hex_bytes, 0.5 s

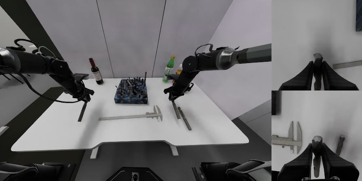R 216 343 302, -6 100 8, 98 4 18, 16. L -281 333 284, 2 99 16, 100 -1 -10, 16. Camera 456, 0 68 73, 100 0 0

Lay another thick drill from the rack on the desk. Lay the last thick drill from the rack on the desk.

719922A407C353D917FFF70D715A6A80C4FB716FFF
